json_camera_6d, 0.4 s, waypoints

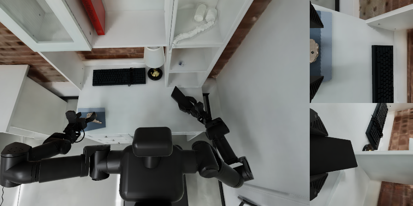R 211 -19 1189, -56 -50 66, 78 -59 21, 77. L -485 73 1129, -1 -41 91, 100 -3 0, 92. Camera 1154, -1 -35 -94
{"right": {"position": [0.211, -0.019, 1.189], "rotation": [-0.288, -0.632, -0.719, 0.777, -0.593, 0.210], "gripper": 0.077}, "left": {"position": [-0.485, 0.073, 1.129], "rotation": [-0.023, -0.910, -0.413, 1.000, -0.025, -0.001], "gripper": 0.092}}

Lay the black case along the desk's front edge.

{"right": {"position": [0.153, 0.069, 1.169], "rotation": [-0.424, -0.480, -0.768, 0.395, -0.861, 0.321], "gripper": 0.036}, "left": {"position": [-0.485, 0.073, 1.129], "rotation": [-0.023, -0.910, -0.415, 1.000, -0.025, 0.000], "gripper": 0.092}}
